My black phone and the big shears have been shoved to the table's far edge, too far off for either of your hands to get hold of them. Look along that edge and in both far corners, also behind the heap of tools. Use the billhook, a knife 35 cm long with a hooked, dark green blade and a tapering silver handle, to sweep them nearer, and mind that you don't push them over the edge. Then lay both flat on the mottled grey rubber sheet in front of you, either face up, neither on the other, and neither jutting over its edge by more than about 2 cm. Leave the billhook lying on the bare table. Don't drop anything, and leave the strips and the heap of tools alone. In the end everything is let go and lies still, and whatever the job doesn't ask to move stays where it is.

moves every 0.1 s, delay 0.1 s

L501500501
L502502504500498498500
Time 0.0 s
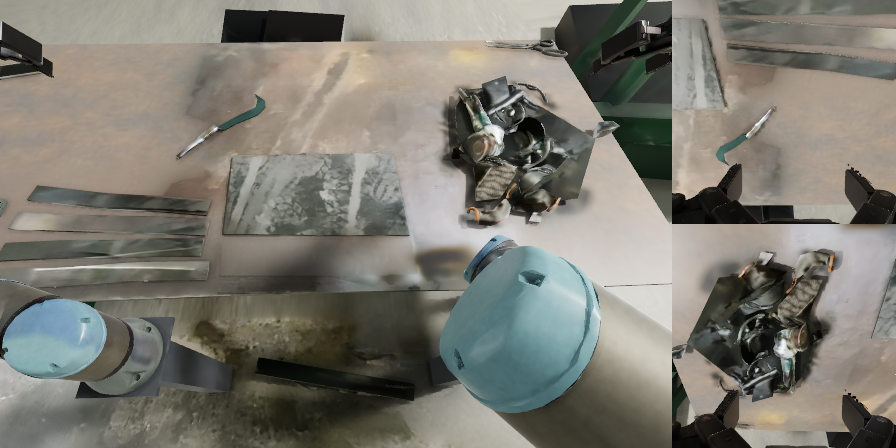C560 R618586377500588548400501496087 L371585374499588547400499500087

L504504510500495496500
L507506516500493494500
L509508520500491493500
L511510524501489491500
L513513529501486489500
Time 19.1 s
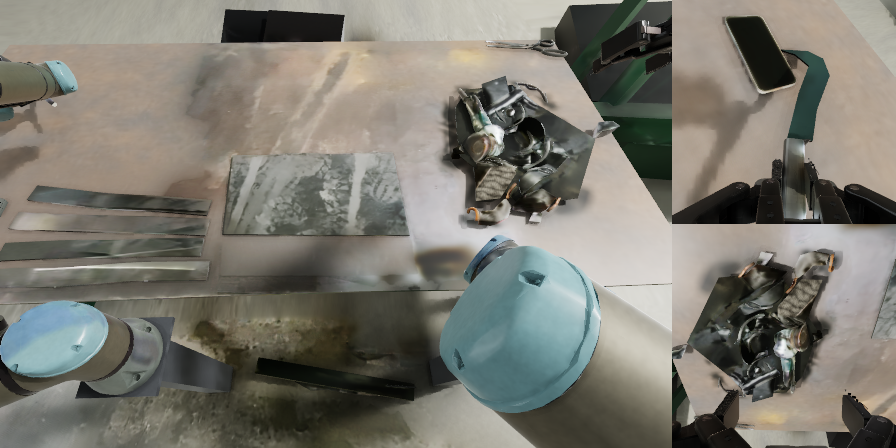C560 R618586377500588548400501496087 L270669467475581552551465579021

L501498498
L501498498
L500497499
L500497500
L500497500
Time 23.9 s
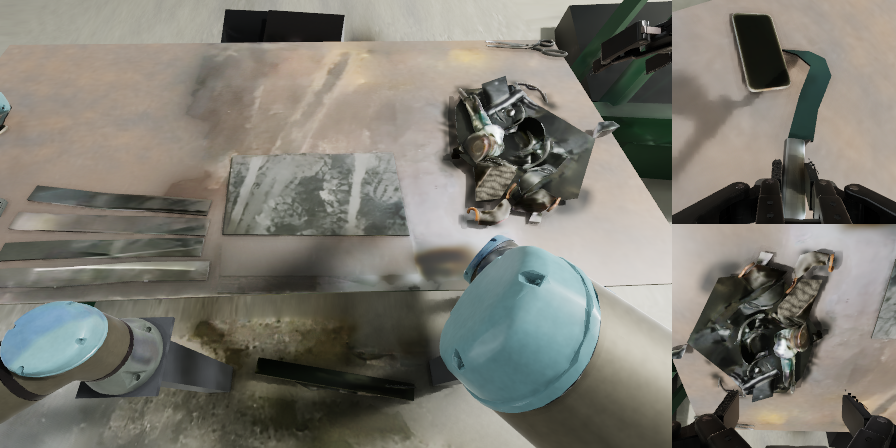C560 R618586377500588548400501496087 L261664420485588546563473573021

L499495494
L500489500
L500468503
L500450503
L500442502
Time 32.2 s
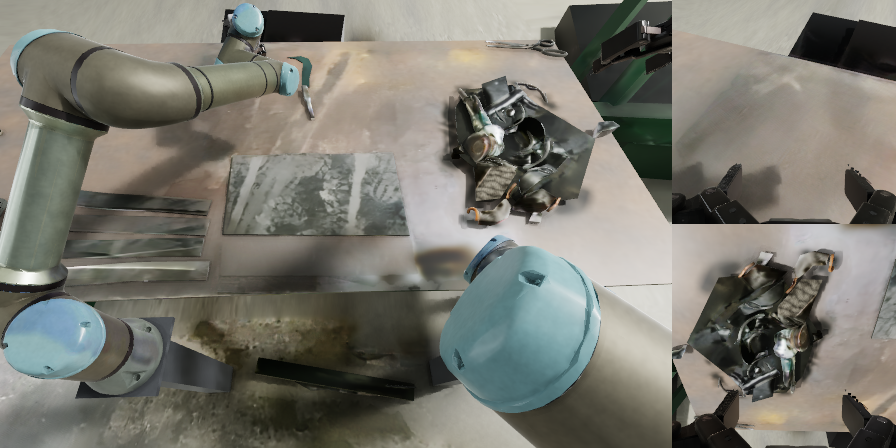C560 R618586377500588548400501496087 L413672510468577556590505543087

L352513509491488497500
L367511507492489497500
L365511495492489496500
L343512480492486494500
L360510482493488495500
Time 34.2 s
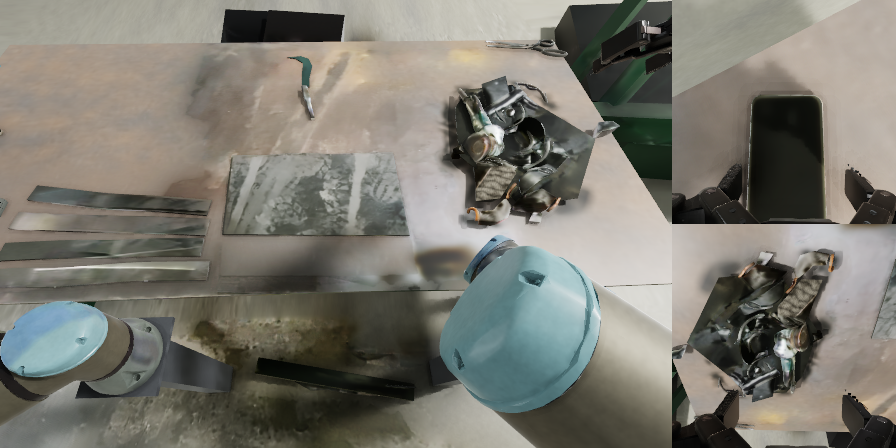C560 R618586377500588548400501496087 L217683446477597512549500587087

hold
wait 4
L500501500
L500502500
L500503500500500501500
L500504500
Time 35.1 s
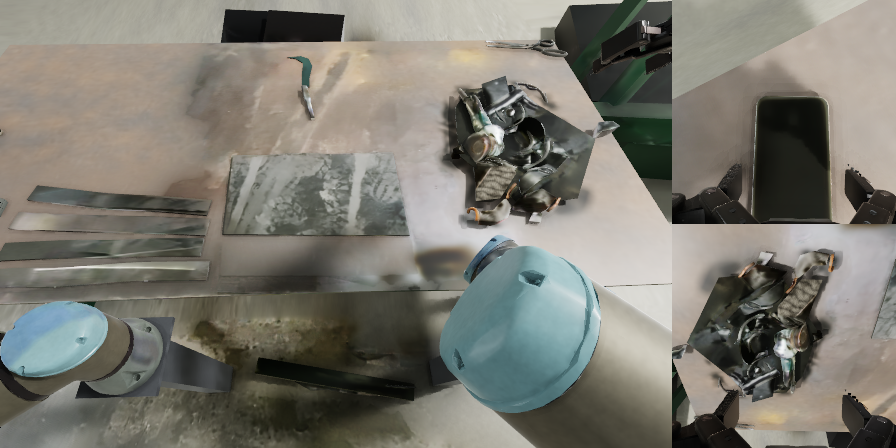C560 R618586377500588548400501496087 L217684445477597513548500587087

L500504500
L499500501501500501500
L499501500
L500503499
L500499500501500501500
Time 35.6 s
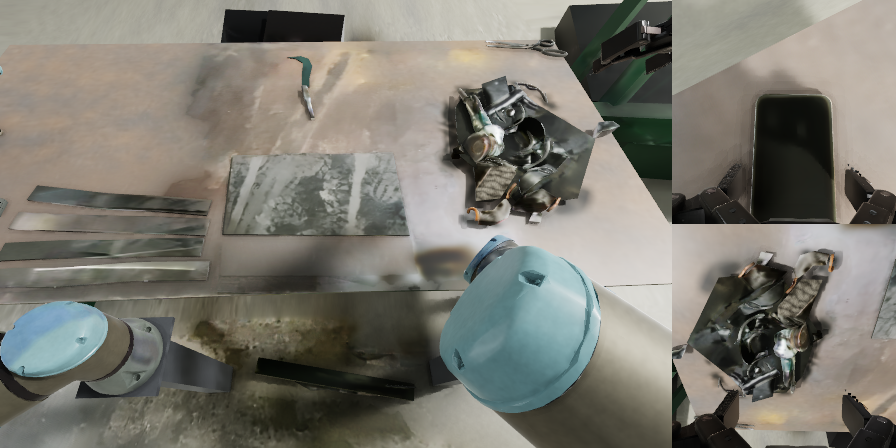C560 R618586377500588548400501496087 L216686445476596513548500588087

L500500500
L499499500501499502500
L499499501
L500500500
L500500501
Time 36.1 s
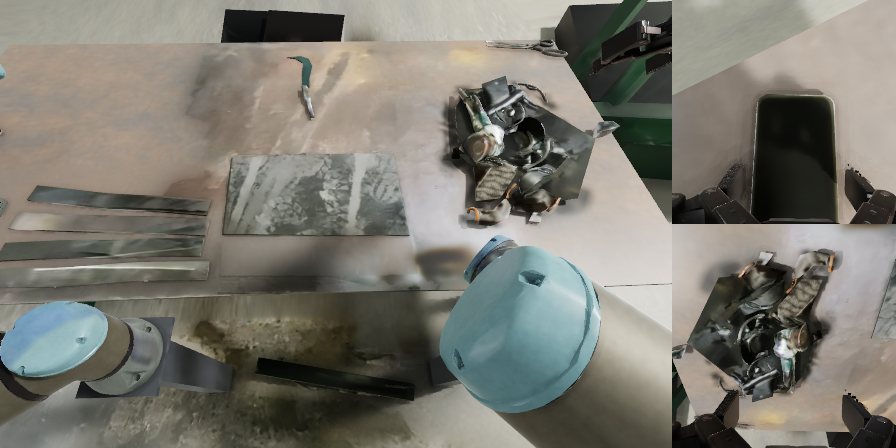C560 R618586377500588548400501496087 L216687445474596514548500588087

L500501500
L499501501500500501500
L499503500
L500503500500500501500
L501503500
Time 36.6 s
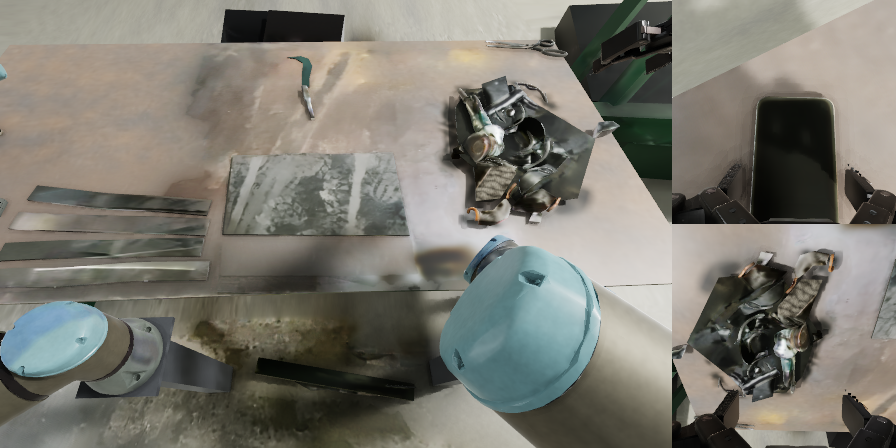C560 R618586377500588548400501496087 L216688446473595514548500588087

L501503500
L500500501
L500502500
L500503500
L501503500
L501504500
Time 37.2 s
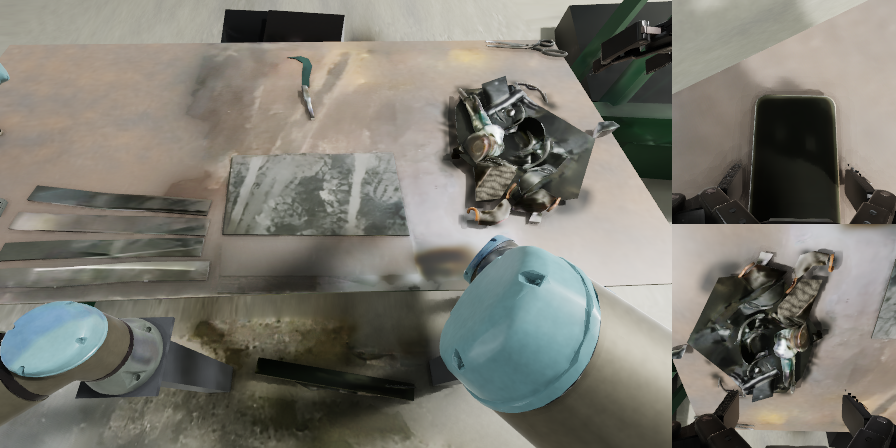C560 R618586377500588548400501496087 L216689446473595514548500588087

L501503500
L500503500
L500502500
L500503500
L500503500
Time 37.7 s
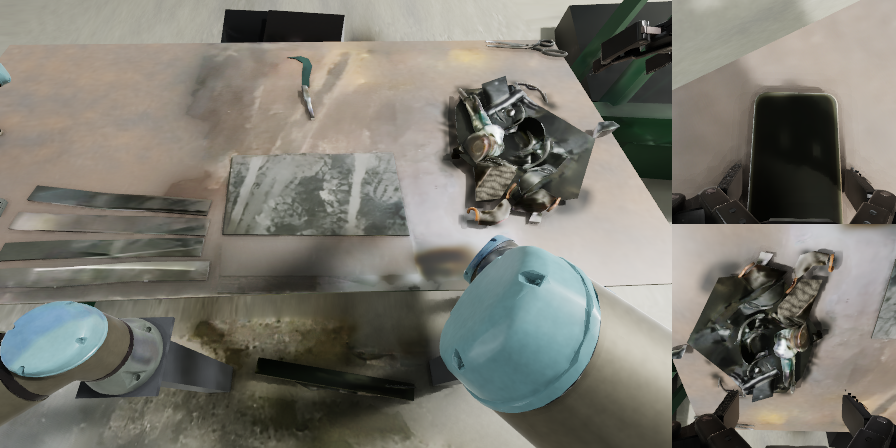C560 R618586377500588548400501496087 L216690446473595514548500588087

L501504500
L500500500
hold
hold
hold
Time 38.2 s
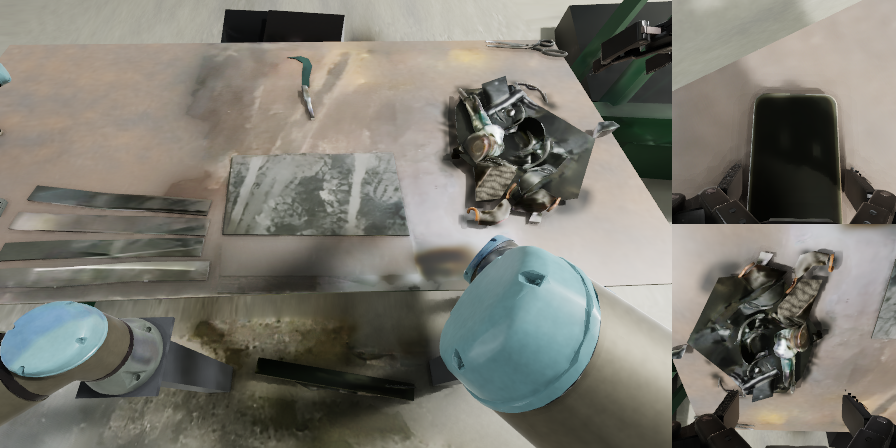C560 R618586377500588548400501496087 L215690446473595514548500588087

L500496500
L500492500
L500492500
L500493500
L500495501501500501477
L500496501501500501477
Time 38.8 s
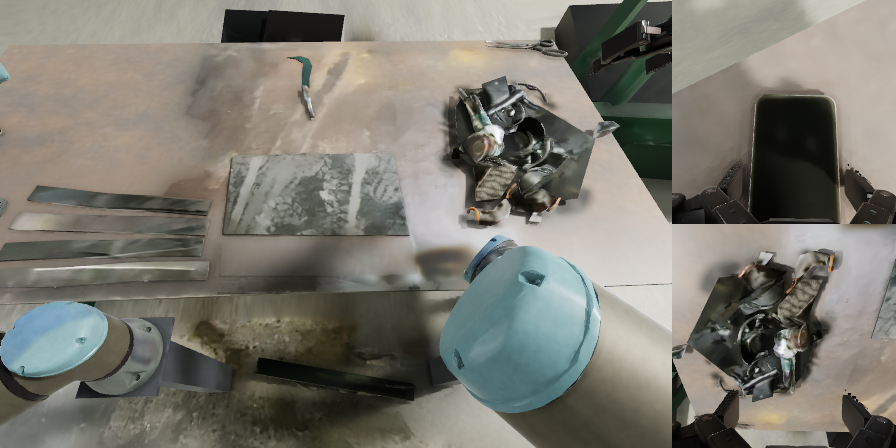C560 R618586377500588548400501496087 L216689446473595514548500588087

L500497500501500500479
L500497500500500500492
L500497500500500500492
L499497500500500501492
L500498501
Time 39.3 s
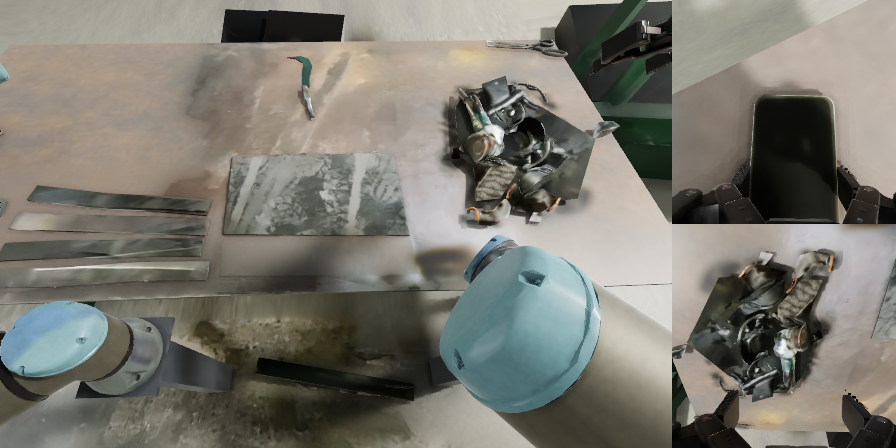C560 R618586377500588548400501496087 L216688446473595514548500588073

hold
hold
hold
L500484500
L500468500
L499454500
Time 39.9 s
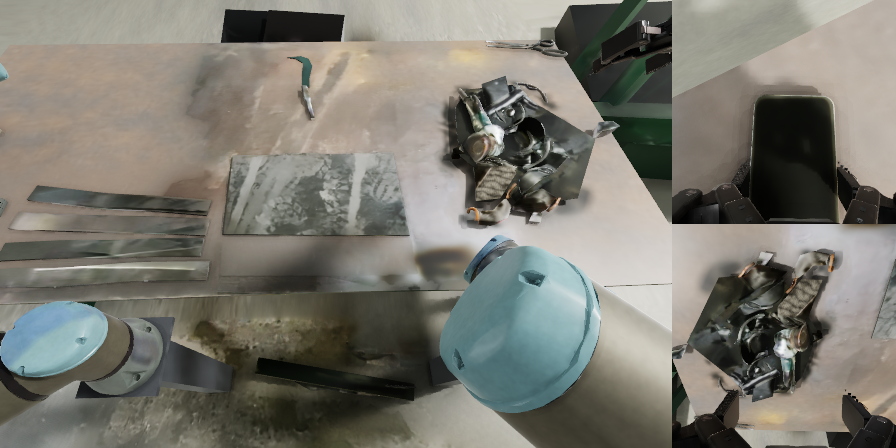C560 R618586377500588548400501496087 L216683446473595514548500588073

L499453500
L499471500
L499487500
hold
hold
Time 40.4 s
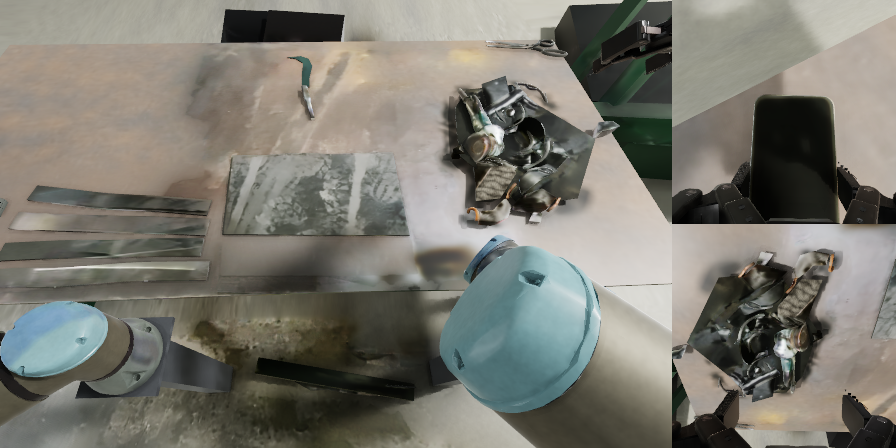C560 R618586377500588548400501496087 L216672446473595515548500588073

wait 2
L504501503
L517500511500502499490
L537499524500504499490
L558495538500506500490
L578493547500507500490
L597493551500509500490
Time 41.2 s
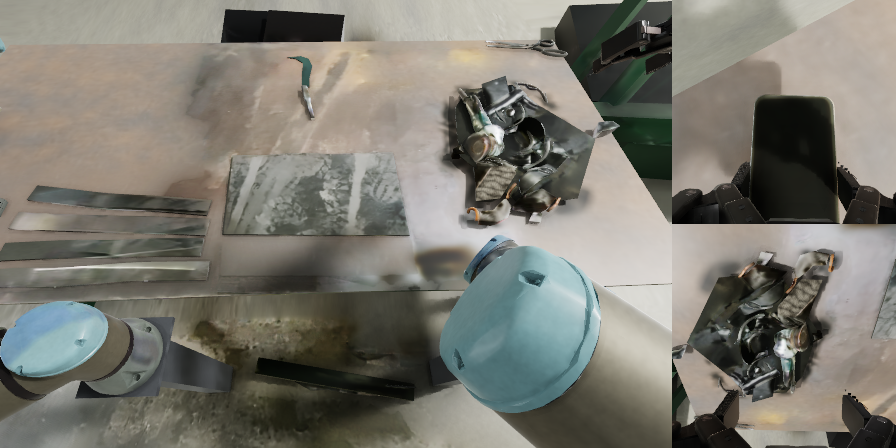C560 R618586377500588548400501496087 L230671455474595516552500585073

L616493551500511500490
L633493548500513500490
L647493541500514500490
L658494530500514499490
L603496515500509500490
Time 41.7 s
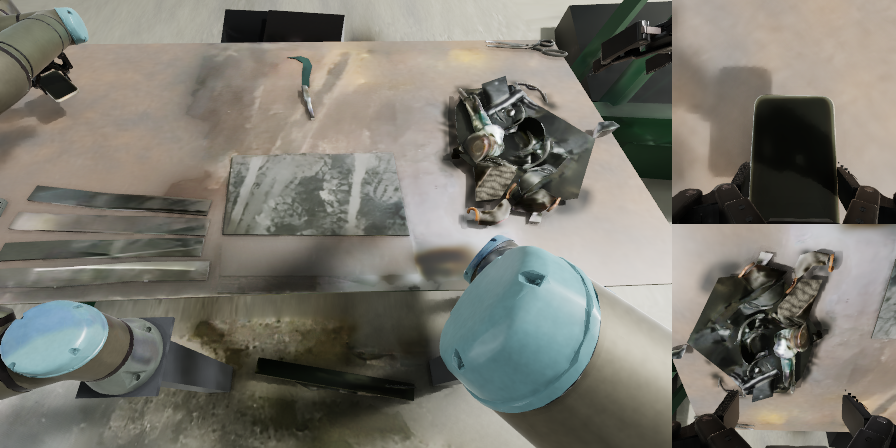C560 R618586377500588548400501496087 L288669476478595520568500574073

L607497505500510500490
L624498495501512500490
L612498494500511500490
L607498483501510500490
L618500469500512500490
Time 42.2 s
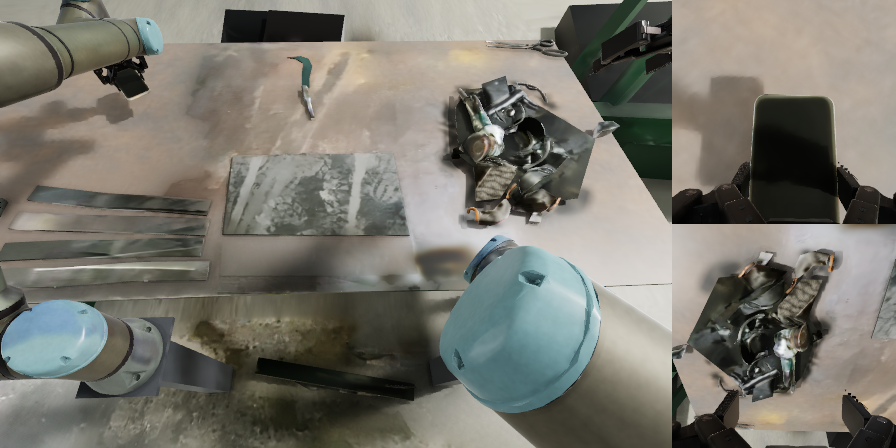C560 R618586377500588548400501496087 L339668476482595523579500561073

L606501471500511500490
L597500462500511500490
L602503449501513500490
L591503453500511500490
L579504447500511500490
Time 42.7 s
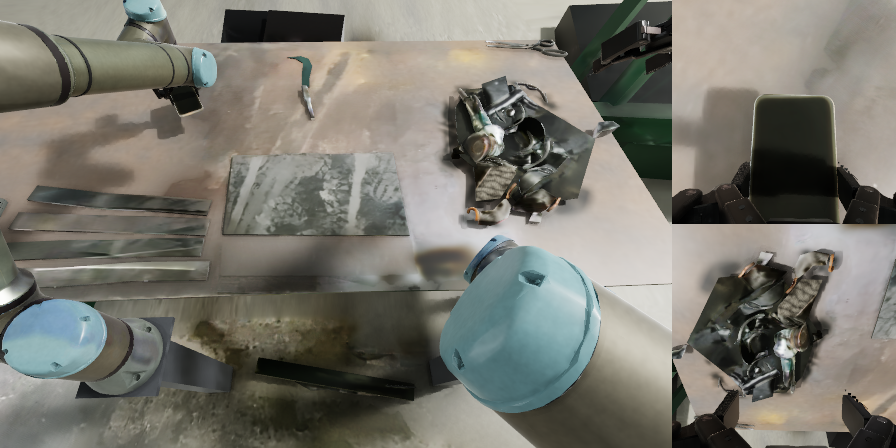C560 R618586377500588548400501496087 L393669455487595527590500543073

L578506435500512500490
L599510406500517500490
L580509408501515500490
L565510409501514500490
L549511414501513500490
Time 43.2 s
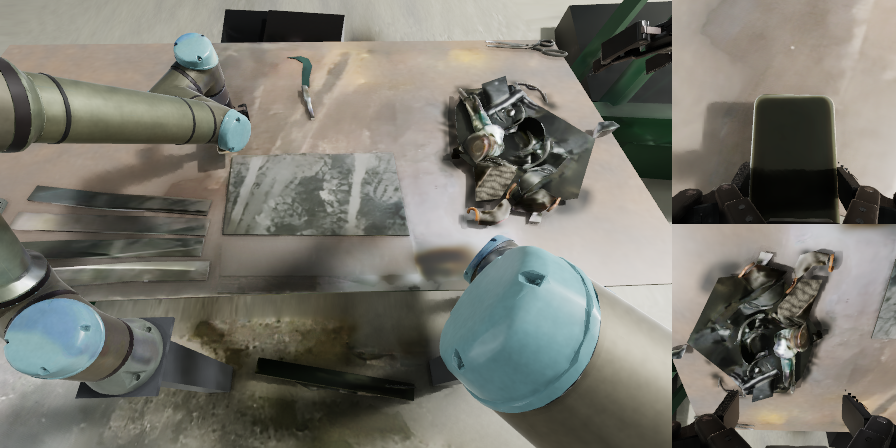C560 R618586377500588548400501496087 L425672424492595529597501525073

L536511421500512500490
L525511430500511500490
L517510441500509500490
L510508453501507500490
L506506466501505499490
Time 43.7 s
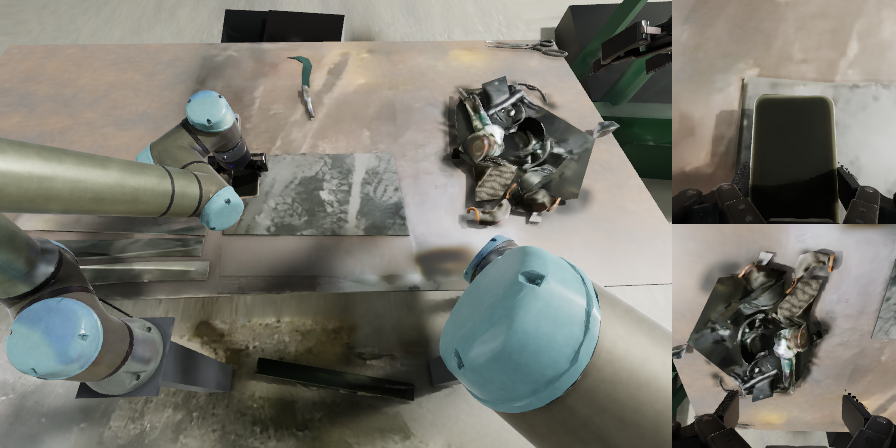C560 R618586377500588548400501496087 L439677391497595530600501508073

L503504480500503499490
L501502492
L500501498
hold
hold
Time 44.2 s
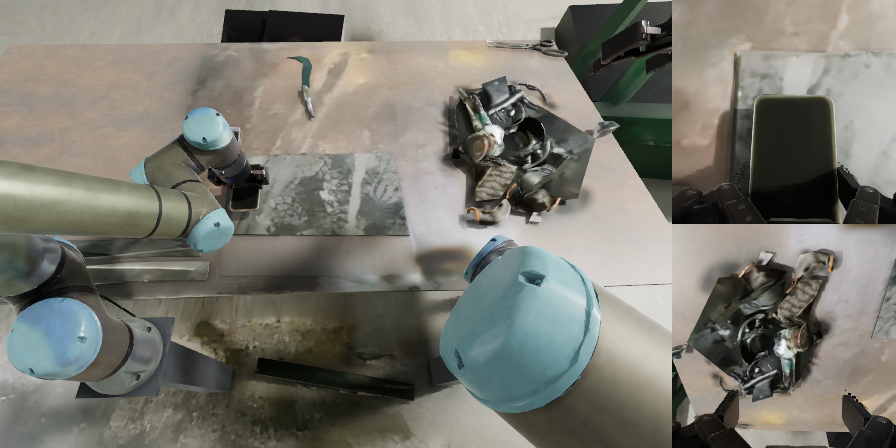C560 R618586377500588548400501496087 L440679384499595531600500504073

hold
L500506499
L500512499
L500517498
L499517498500501501490
L499512499
L499508500
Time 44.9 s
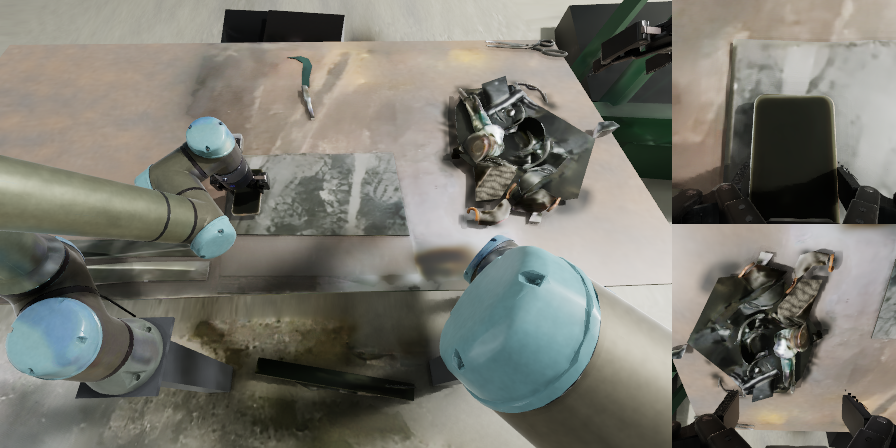C560 R618586377500588548400501496087 L440684383499595531600500504073

L500505500
L500504499500500500514
L500502499500500500514
L500501500500500500514
hold
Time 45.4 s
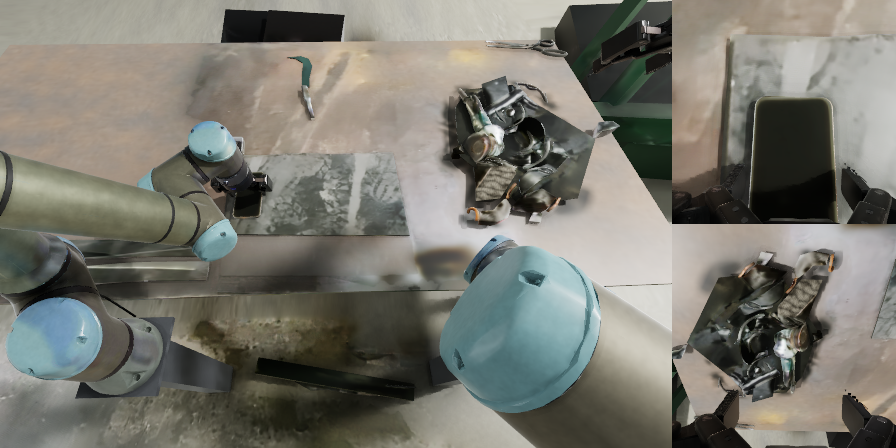C560 R618586377500588548400501496087 L440685383499595531600500503085

hold
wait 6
L499477500
L498454500
L487439499
L477444498
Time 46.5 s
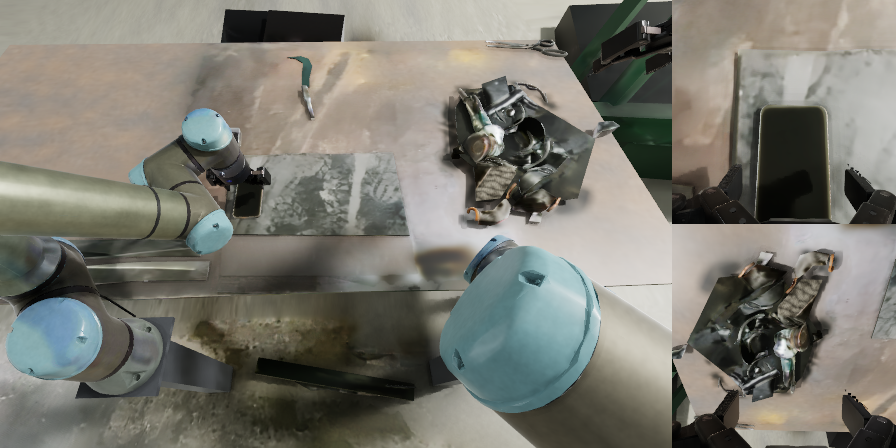C560 R618586377500588548400501496087 L439676383499595531600500503087

L464450498
L460453498
L456455498
L457455498
L457455498
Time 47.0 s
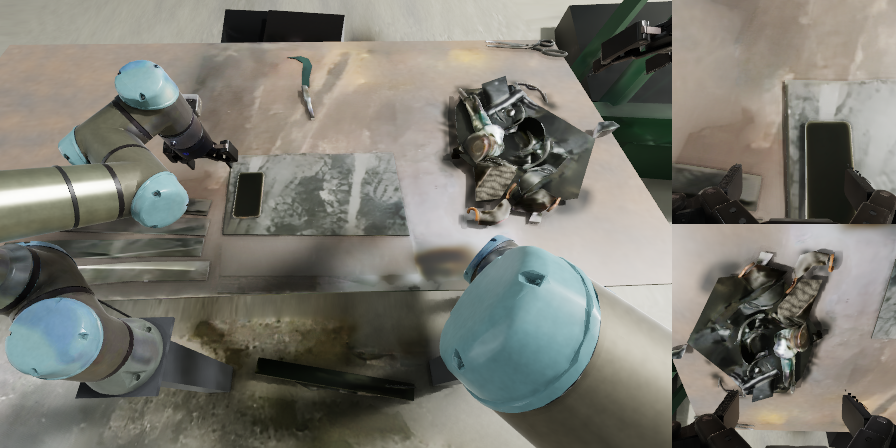C560 R618586377500588548400501496087 L422654383499595531600500503087

L456455498
L456455498
L456455498
L456456497
L456456497
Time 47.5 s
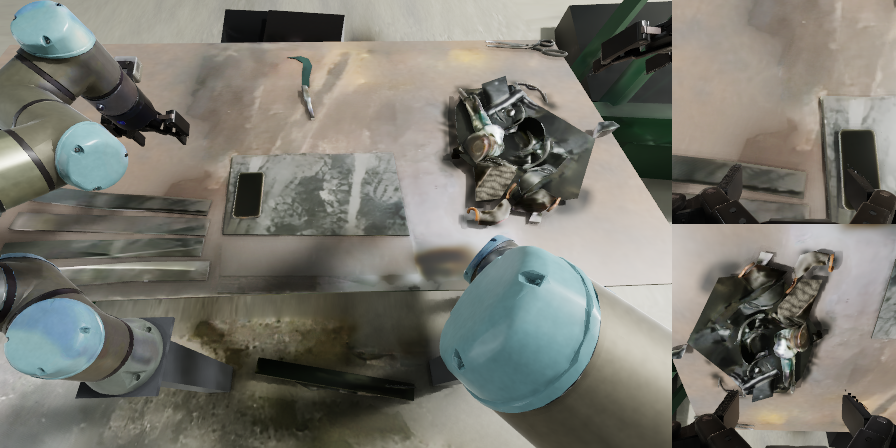C560 R618586377500588548400501496087 L402633382499595531600500503087

L456456497
L457455498
L457455498
L456455498
L472472498
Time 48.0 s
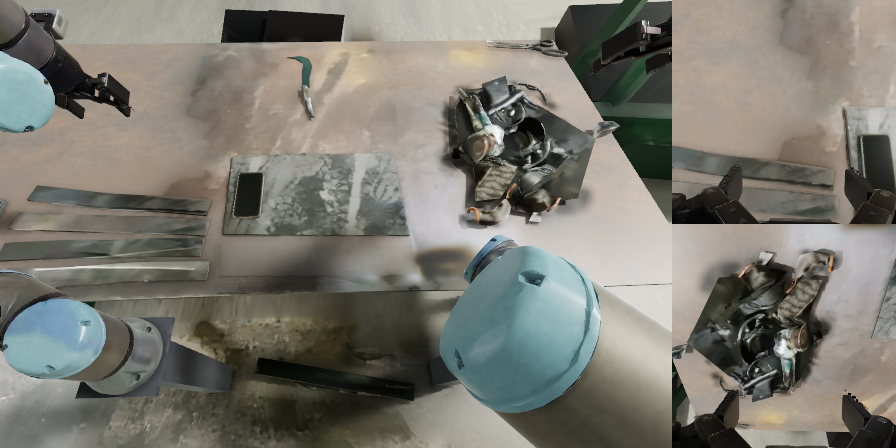C560 R618586377500588548400501496087 L380611382499595531600500503087

L488488498
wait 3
R500500501500499500500
R502498505500497498500
R503496512500493496500
R505494520500488493500
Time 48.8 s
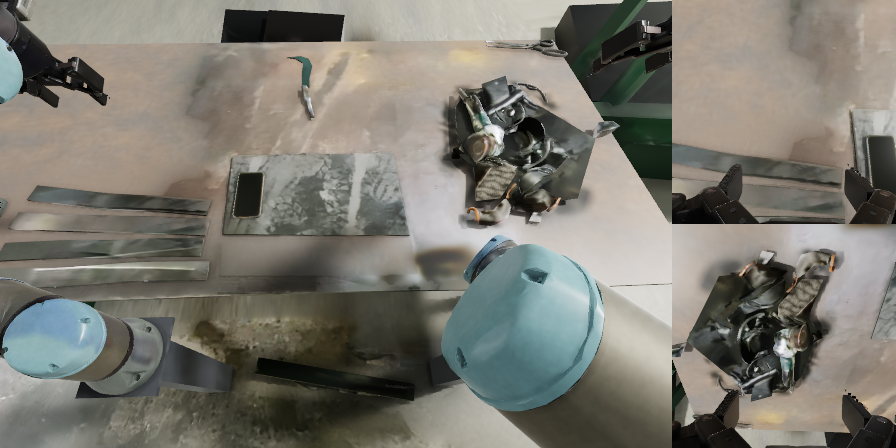C560 R619585378499588548400503494087 L377608381499595531600500503087

R506493527500484491500
R507493534500481489500
R506493542500478487500
R504495549500474486500
R500497557500471484500
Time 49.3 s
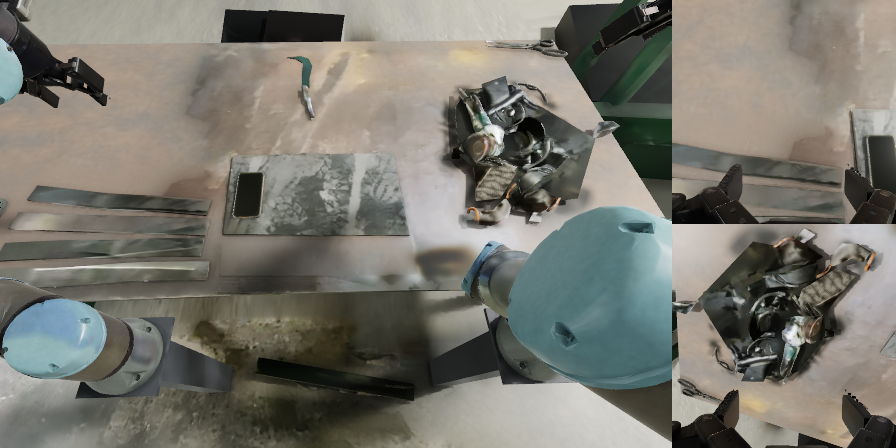C560 R621582392500588548408518467087 L377608381499595531600500503087

R496500565501469483500
R490503572501467481500
R484508578502466480500
R475514583502464479500
R466521587503463478500
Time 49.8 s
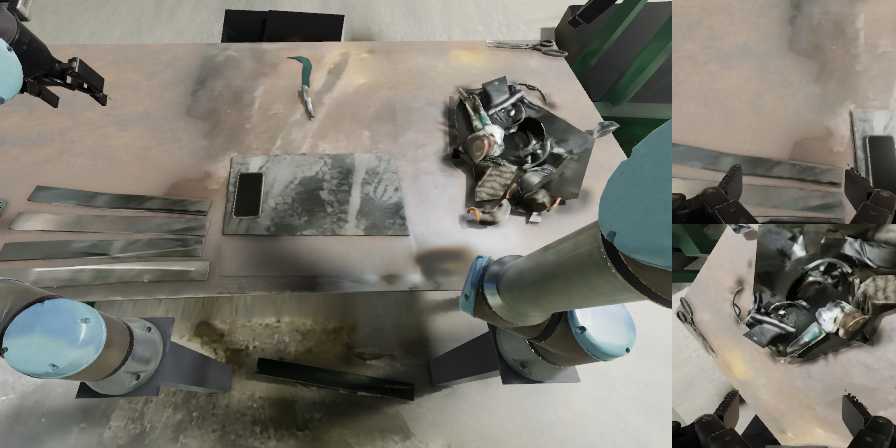C560 R618584424501587549444541428087 L377608381499595531600500503087

R455527589503461478500
R444534588503461477500
R434540586503461477500
R424546582504462476500
R415553576505461477500
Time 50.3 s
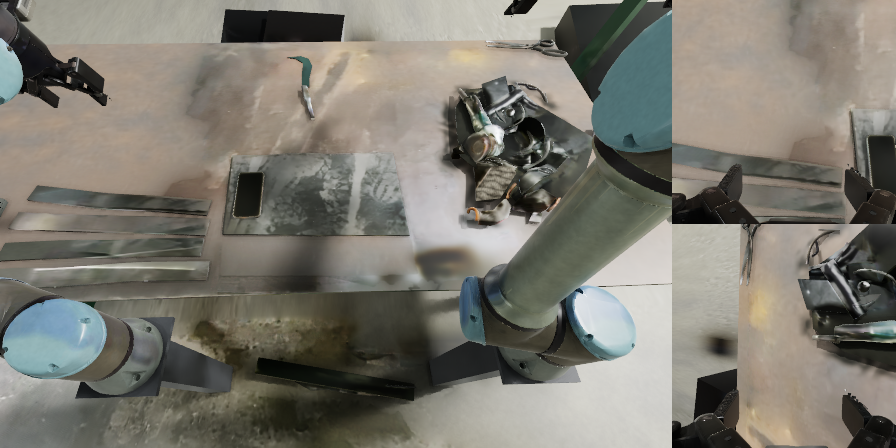C560 R594598464500584554512553416087 L377608381499595531600500503087

R406558568506462477500
R400563558506463477500
R395566548507465477500
R393570537507466478500
R393572526507467479500
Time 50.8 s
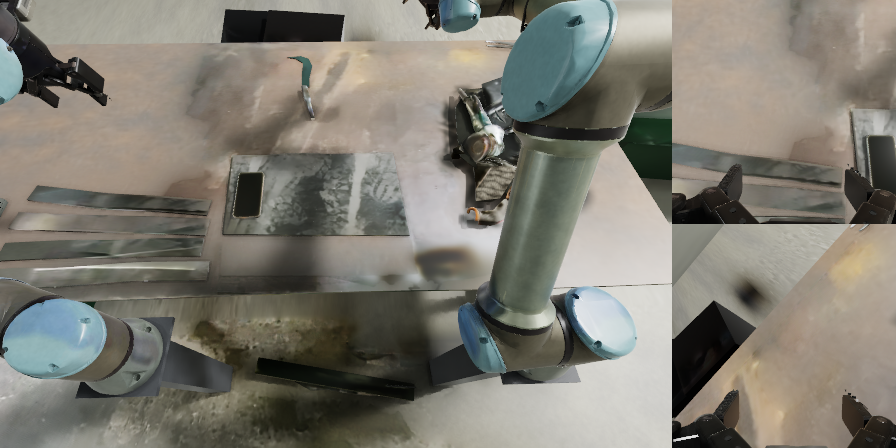C560 R546629494496579561577541452087 L377608381499595531600500503087

R396571515507469480500
R400570506507471481500
R406567499507474483500
R414564492506476484500
R424558487506479486500
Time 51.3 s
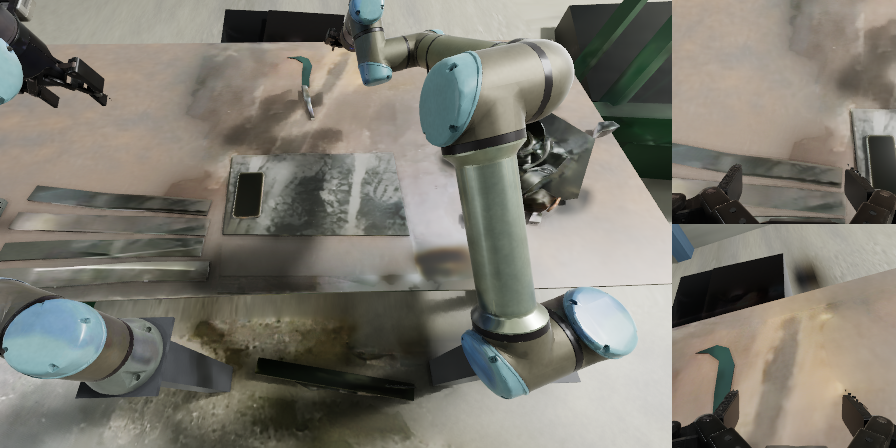C560 R505657497490575566598520492087 L377608381499595531600500503087

R434552485506481487500
R445544485505485490500
R456536486504488491500
R468526488503491494500
R481516492502494496500
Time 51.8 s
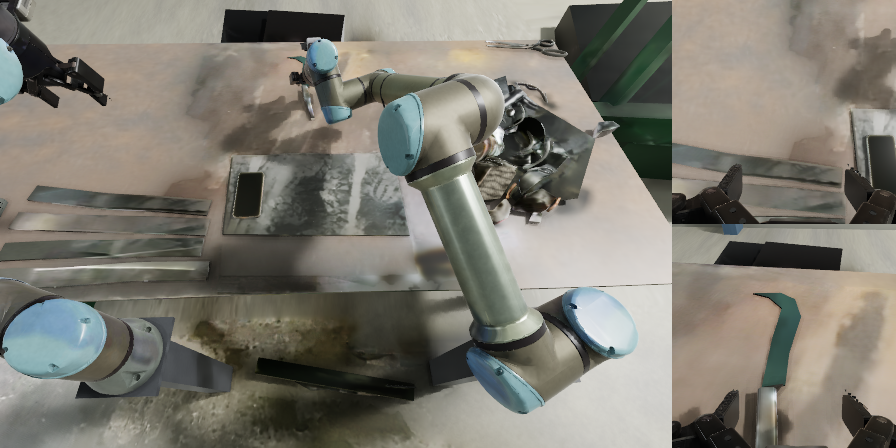C560 R478678491485572568598502518087 L377608381499595531600500503087

R492508497
R497503499
hold
hold
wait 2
R500501500500500500464
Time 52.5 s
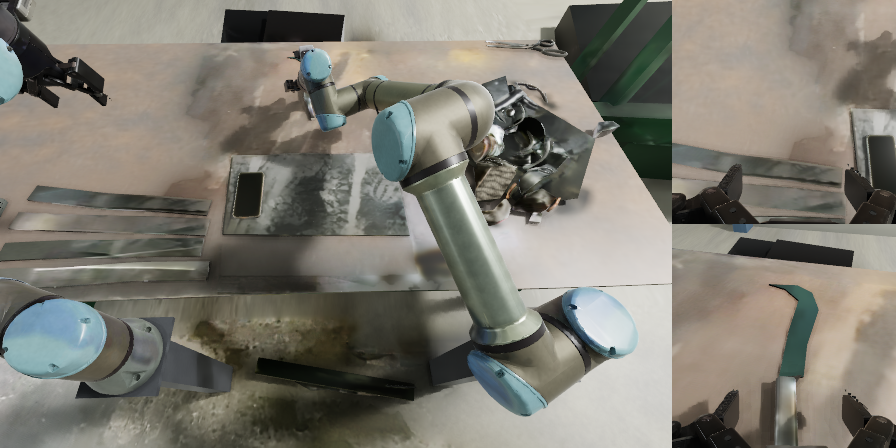C560 R475681490485571569598500522087 L377608381499595531600500503087

R500502500500500500464
R499503500500500500466
R499503500500500500482
R499502500
R499502500
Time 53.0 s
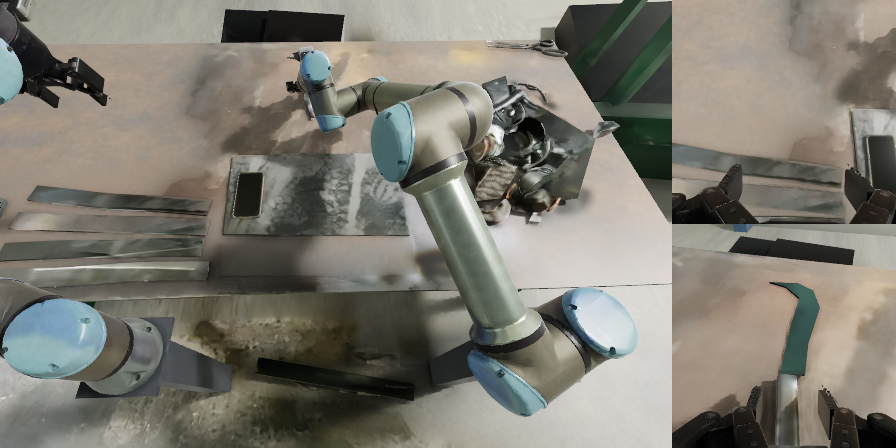C560 R474682490485571569598500522051 L377608381499595531600500503087

hold
R499502500
hold
R499502500
R499502500
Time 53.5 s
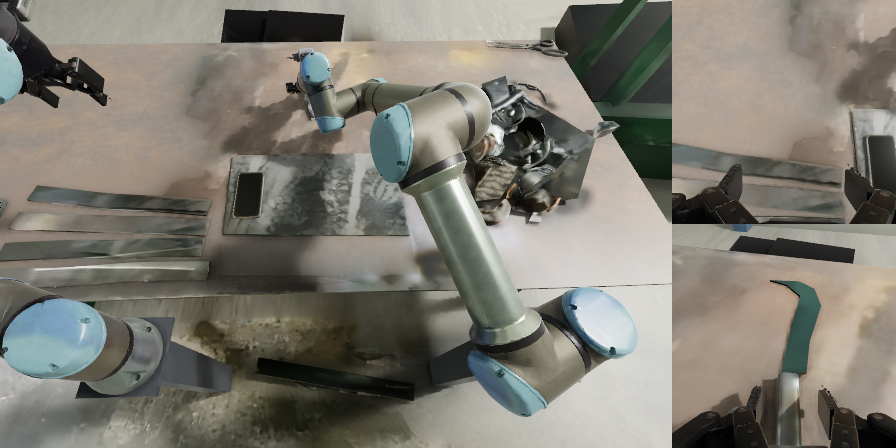C560 R474683490485571569598500522051 L377608381499595531600500503087

R499503500
R499502500
R500502500
R500502500500500500488
R500502500500500500488
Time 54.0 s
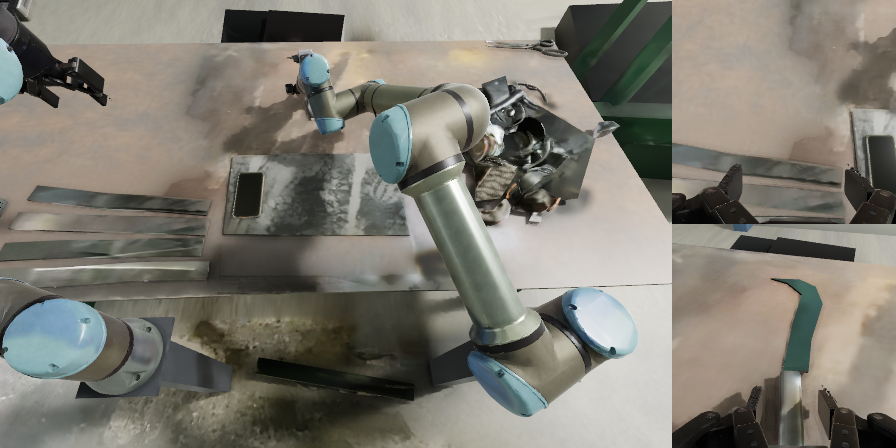C560 R474684490485571569598500522051 L377608381499595531600500503087

R500503500500500500489
R500503500
R500503500
R500502500
R500502500
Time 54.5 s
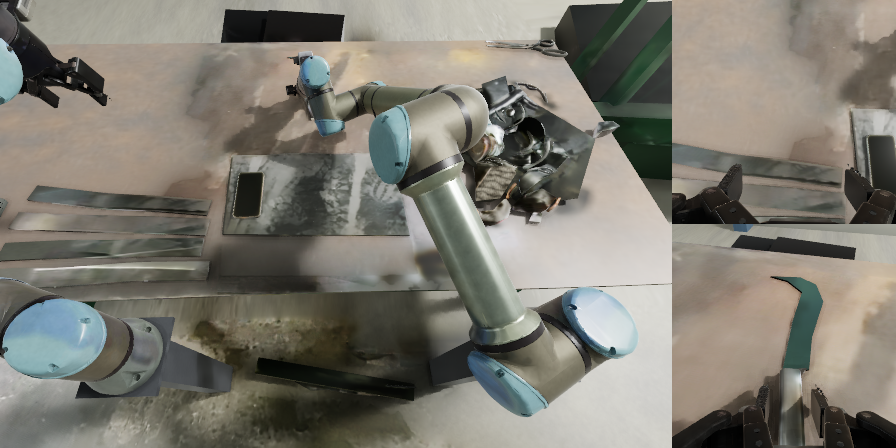C560 R474685490484571569598500522039 L377608381499595531600500503087

R500502500
R500503500
R500503500
R500503500
hold
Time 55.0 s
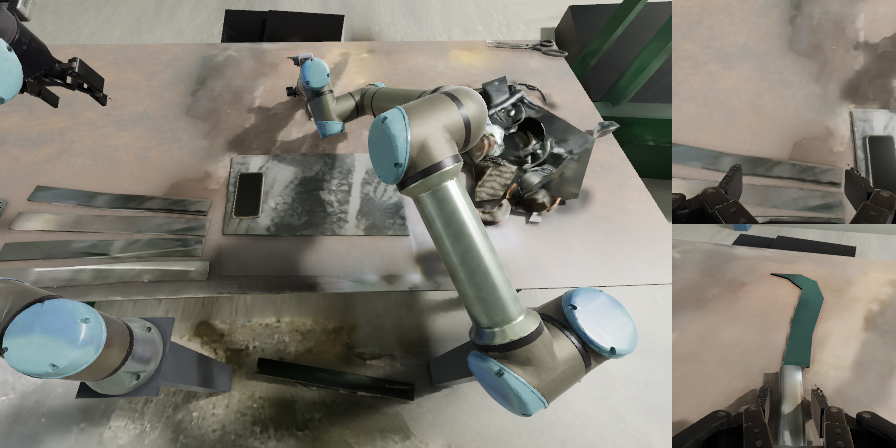C560 R474686489484571569598500522039 L377608381499595531600500503087

R500502500
R500503500
R500504500
R500500500
hold
R500499499
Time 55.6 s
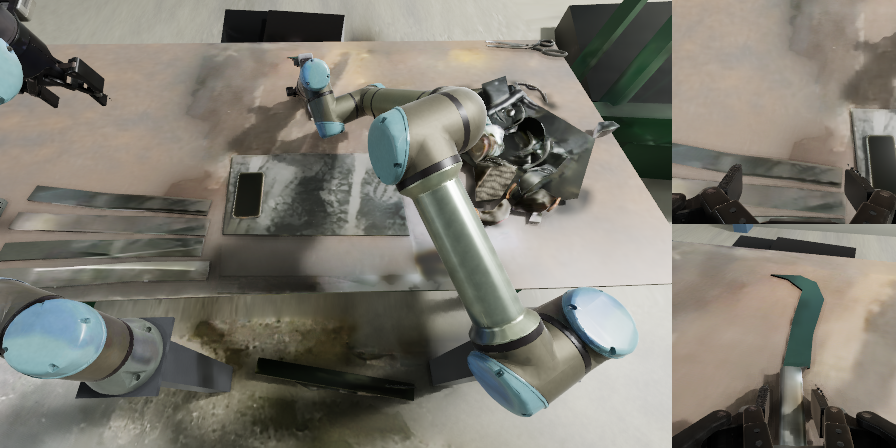C560 R474686490484571569598500522039 L377608381499595531600500503087

R500498500
R500497500
R500497500
R500496500
R500494500
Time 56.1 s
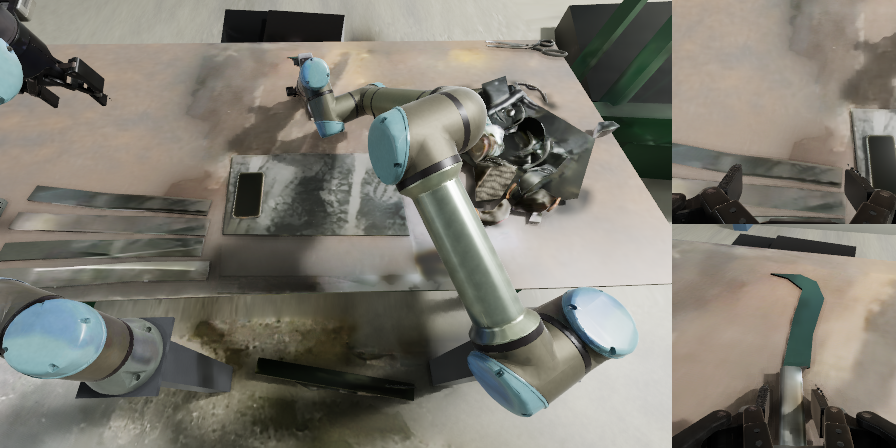C560 R474686490485571569598500522039 L377608381499595531600500503087

R500494500501500500460
R500494500501500500460
R500496500501500500462
R500497500500500500478
R500497500500500500478
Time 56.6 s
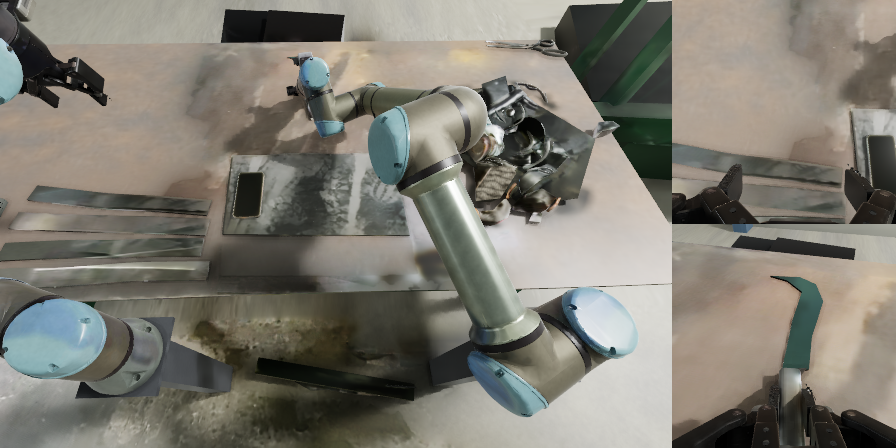C560 R474685490485571569598500522022 L377608381499595531600500503087

R500497500500500500478
R500497500
R500498500
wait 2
R500483501
R500466501
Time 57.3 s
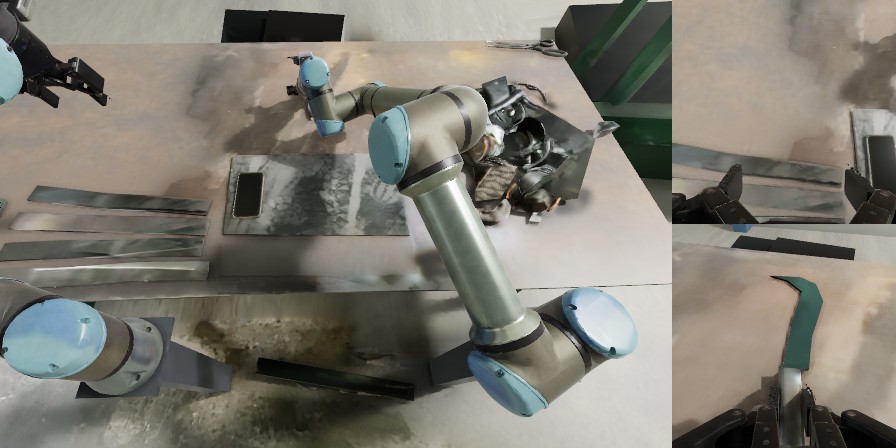C560 R474685490485571569598500522022 L377608381499595531600500503087

R500454500
R500455500
R500473500
R500489500
hold
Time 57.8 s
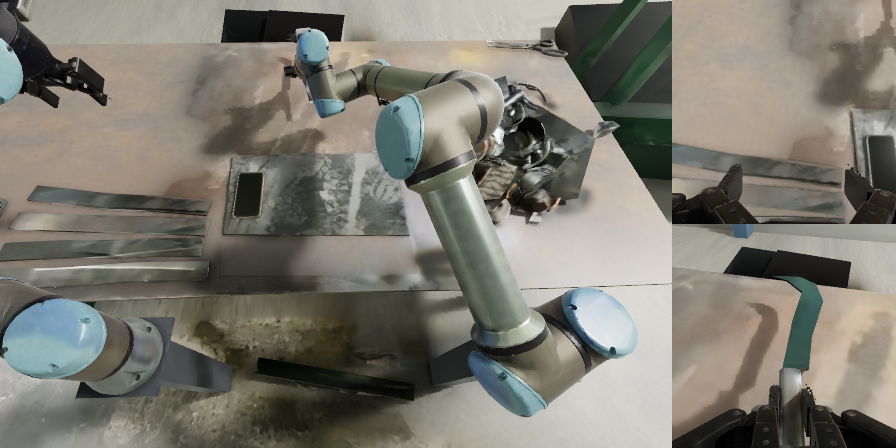C560 R474668490485571569598500522022 L377608381499595531600500503087

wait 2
R508499507
R533497524501502496490
R571494549501503490490
R613492571501506484490
R650491582500507480490
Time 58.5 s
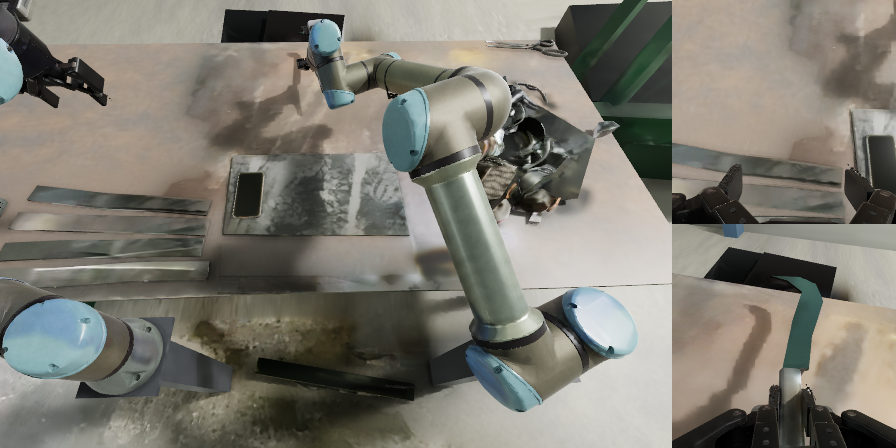C560 R489666501492571570598492520022 L377608381499595531600500503087

R606494555500505486490
R625493552498505484490
R659491552495506480490
R645491546496506482490
R653490533494506483490
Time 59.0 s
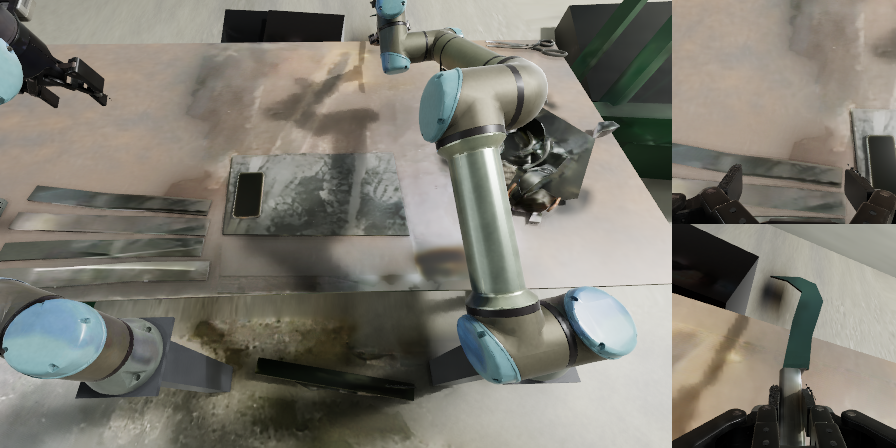C560 R554661529519571568593465511022 L377608381499595531600500503087

R676489523491506481490
R660489520492506483490
R656490504490506484490
R665488490487506484490
R651489490489506486490
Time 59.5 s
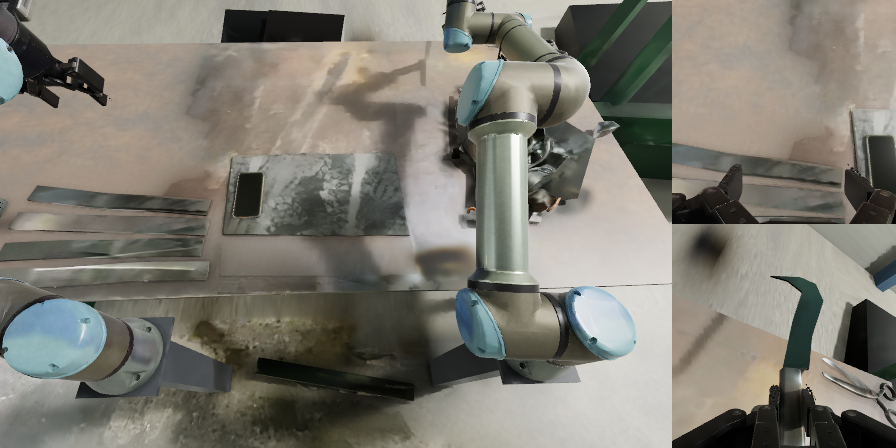C560 R622655536542571557582443510022 L377608381499595531600500503087

R635490479489505489490
R629491471488505490490
R617492473489505491490
R591495473491504493490
R572497475492502495490
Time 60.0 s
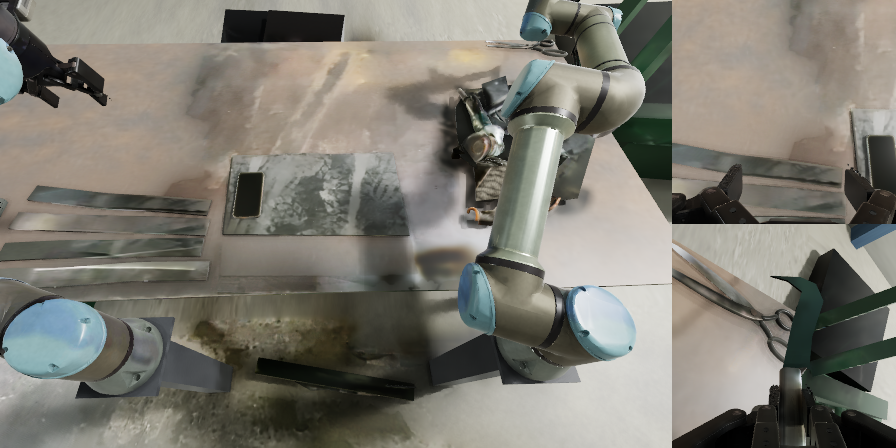C560 R683649525559570540572432514022 L377608381499595531600500503087

R575495473492503494490
R533500487496501498490
R507503497
R501503499
hold
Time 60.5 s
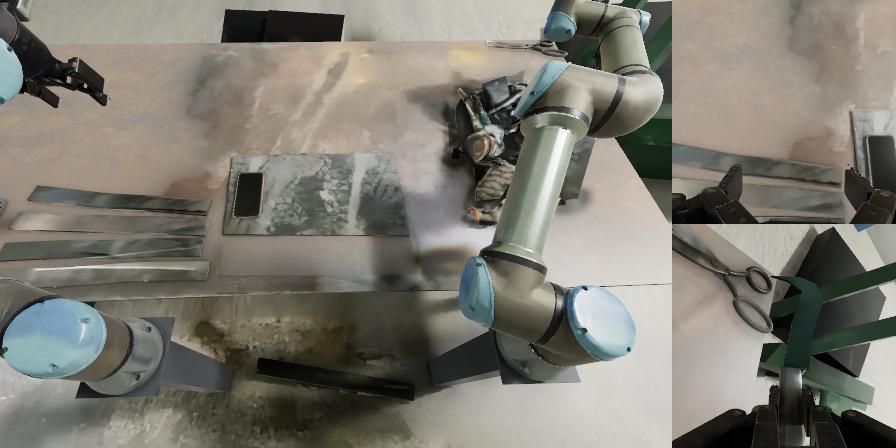C560 R703648518563570533569429518022 L377608381499595531600500503087

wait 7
R498506501
R496511503500500501490
R494516503
R494515503
R497516501
R499517501
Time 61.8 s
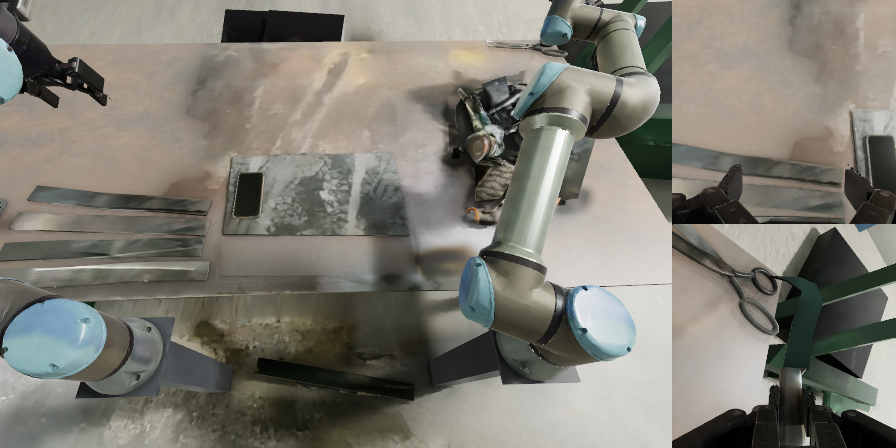C560 R702651519563570534569430518022 L377608381499595531600500503087

R499521500
R499519500
R499514500
R499510500
R494507498500501501490
